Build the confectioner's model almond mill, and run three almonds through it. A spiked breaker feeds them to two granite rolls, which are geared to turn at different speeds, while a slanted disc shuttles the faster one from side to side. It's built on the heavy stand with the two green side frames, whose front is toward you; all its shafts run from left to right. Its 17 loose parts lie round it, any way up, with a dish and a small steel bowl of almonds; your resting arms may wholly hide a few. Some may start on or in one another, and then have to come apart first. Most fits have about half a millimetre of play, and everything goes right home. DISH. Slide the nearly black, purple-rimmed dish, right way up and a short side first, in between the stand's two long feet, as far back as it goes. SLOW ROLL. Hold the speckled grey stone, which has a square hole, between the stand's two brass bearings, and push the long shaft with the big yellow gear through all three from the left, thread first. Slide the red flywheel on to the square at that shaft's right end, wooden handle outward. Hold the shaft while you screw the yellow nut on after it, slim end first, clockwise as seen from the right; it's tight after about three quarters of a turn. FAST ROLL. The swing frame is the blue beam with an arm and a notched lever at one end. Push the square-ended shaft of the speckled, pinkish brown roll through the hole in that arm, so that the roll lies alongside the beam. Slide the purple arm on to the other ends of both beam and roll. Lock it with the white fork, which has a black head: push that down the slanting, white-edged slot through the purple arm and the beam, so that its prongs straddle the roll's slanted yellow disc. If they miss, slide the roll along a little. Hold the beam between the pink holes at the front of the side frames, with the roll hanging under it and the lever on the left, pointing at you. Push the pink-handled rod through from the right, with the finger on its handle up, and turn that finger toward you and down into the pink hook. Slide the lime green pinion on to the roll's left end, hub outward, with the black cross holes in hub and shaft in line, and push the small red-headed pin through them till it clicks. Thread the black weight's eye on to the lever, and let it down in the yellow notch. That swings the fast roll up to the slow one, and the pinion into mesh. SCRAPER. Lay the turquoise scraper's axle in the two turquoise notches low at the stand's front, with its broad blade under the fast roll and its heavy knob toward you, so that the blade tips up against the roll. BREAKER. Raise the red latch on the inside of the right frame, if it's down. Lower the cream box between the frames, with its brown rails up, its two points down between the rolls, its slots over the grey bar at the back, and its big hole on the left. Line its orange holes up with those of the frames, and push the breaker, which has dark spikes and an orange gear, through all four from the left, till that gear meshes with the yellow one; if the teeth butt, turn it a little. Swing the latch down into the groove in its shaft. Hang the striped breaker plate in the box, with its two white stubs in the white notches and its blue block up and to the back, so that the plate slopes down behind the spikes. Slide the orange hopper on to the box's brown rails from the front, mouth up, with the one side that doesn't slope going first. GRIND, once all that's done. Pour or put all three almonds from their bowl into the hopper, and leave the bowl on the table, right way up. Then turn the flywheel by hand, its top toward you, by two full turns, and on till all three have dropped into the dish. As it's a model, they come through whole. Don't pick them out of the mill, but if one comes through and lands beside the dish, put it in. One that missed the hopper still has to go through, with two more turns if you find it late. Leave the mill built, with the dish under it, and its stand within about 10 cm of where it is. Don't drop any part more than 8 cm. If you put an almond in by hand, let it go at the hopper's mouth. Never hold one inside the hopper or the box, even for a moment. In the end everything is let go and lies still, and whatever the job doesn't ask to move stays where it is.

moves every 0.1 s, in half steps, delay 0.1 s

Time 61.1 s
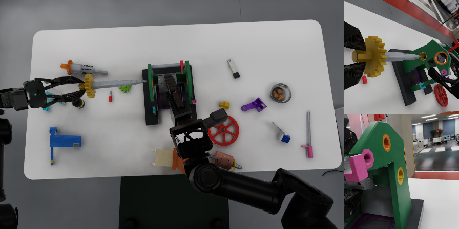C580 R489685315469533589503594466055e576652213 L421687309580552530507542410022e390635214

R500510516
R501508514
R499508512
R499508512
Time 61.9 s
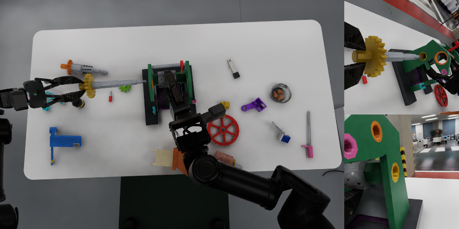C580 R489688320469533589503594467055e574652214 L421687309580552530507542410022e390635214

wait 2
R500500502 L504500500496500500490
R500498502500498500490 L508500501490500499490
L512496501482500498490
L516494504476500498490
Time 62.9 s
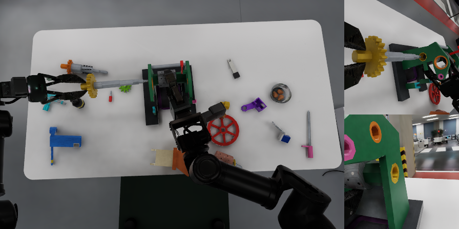C580 R489688320468533589503594467055e575652214 L422687309580556520507525403022e391634217

L504498504
L518498504
L544500504
L562502502
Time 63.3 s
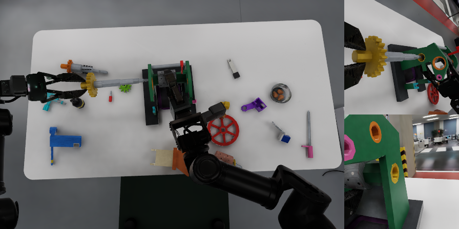C580 R489688320468533589503594467055e575652214 L427686311581555521508525404022e392634216

L566502501
L556502500
L542502500
L538500500
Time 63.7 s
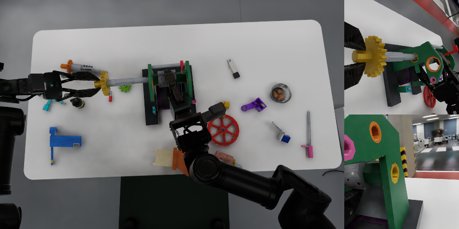C580 R489688320468533589503594467055e575652214 L436686311580556521508525403022e392636214

L534500499
L532500499
L526502501
L522500500
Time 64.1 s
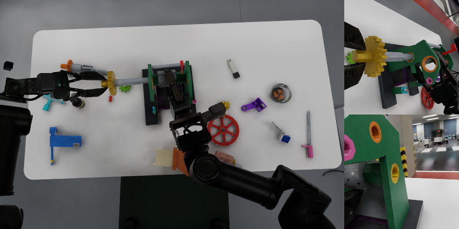C580 R489688320468533589503594467055e575652214 L441686311580556521508525403022e392637214

L518500500
L518500500
L520502500
L520500500
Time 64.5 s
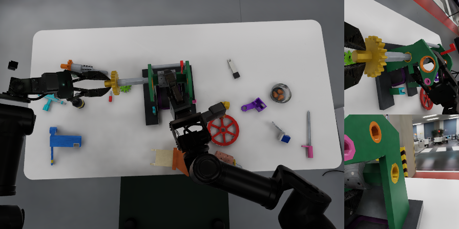C580 R489688320468533589503594467055e575652214 L444687311580556521508525403022e393638214

L514500499
L508500499
L506500501
L506500501
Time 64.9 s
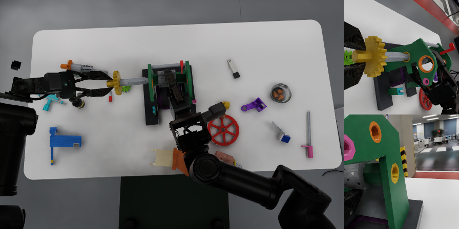C580 R489688320468533589503594467055e575652214 L445687311581556521508525403022e393638214

L506500501
L506500501
hold
hold
hold
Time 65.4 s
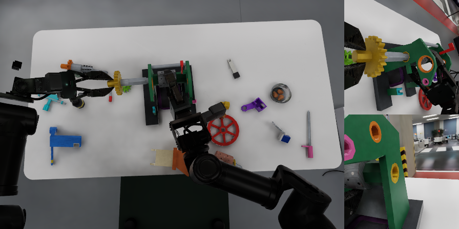C580 R489688320468533589503594466055e575652214 L446687311581555521508525403022e393638214

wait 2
L514500501
L526500501
R502500500500502502490 L524500500
L518500500
L516500500
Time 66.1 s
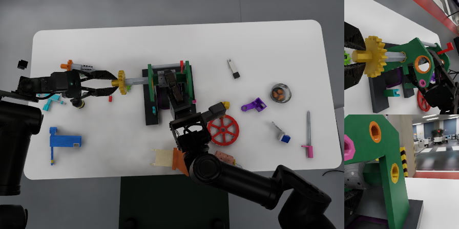C580 R489688320468533589503594466055e575652214 L449686312580556521508525403022e394639214

L518500500
L520500500
L516500500
L516500500
